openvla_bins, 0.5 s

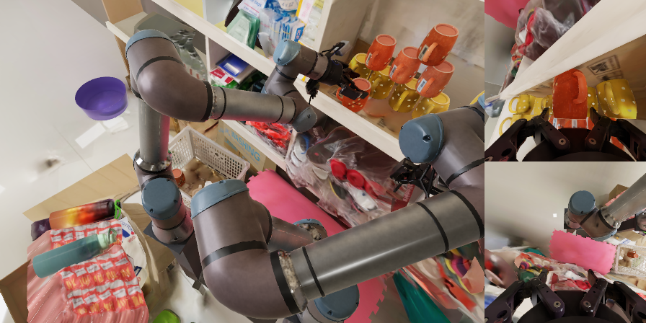R 420 86 725, -1 57 82, -88 -40 27, 88. L 394 -247 972, 90 22 38, -5 -81 59, 88. Camera 1723, 0 -57 -82

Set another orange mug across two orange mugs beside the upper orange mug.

128 128 128 128 128 128 255 128 128 128 130 130 130 254
